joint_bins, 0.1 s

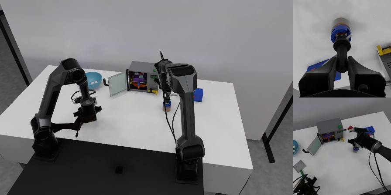R joints 17 119 -83 -19 47 58, 432 -180 138, 32 -14 -94, 43 90 1, 18. L joints -50 124 -27 -79 -58 -2, 293 250 63, 71 42 -56, -52 86 -1, 38. Camera -498 -229 888, 75 13 -65, 18 -98 0

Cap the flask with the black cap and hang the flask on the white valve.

128 128 130 127 126 129 0 128 128 128 128 128 128 99
